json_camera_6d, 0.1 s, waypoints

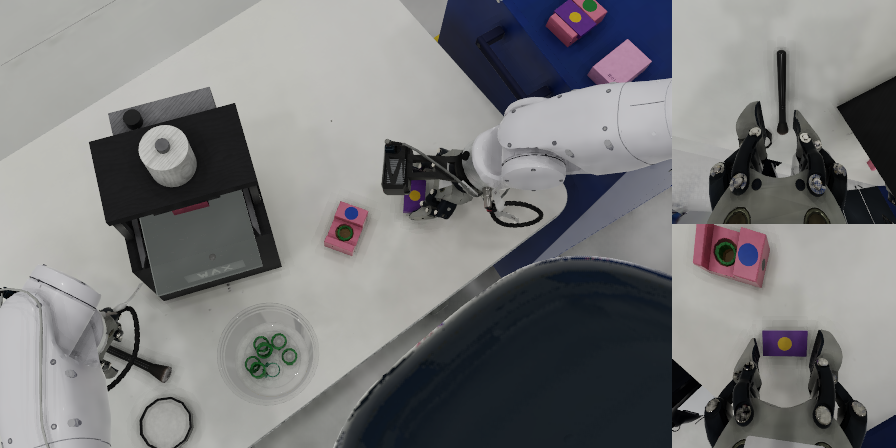R 125 -45 1096, -50 23 83, 8 -95 31, 67. L -317 174 993, -4 29 96, 41 -87 28, 34. Camera 1052, 0 -31 -95
{"right": {"position": [0.125, -0.045, 1.096], "rotation": [-0.860, -0.224, -0.459, 0.083, -0.948, 0.308], "gripper": 0.067}, "left": {"position": [-0.317, 0.174, 0.993], "rotation": [-0.913, -0.399, 0.082, 0.405, -0.870, 0.281], "gripper": 0.034}}

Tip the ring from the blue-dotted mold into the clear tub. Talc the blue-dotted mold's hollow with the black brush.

{"right": {"position": [0.124, -0.045, 1.096], "rotation": [-0.860, -0.224, -0.458, 0.081, -0.947, 0.310], "gripper": 0.070}, "left": {"position": [-0.318, 0.175, 0.993], "rotation": [-0.912, -0.401, 0.084, 0.408, -0.870, 0.278], "gripper": 0.034}}
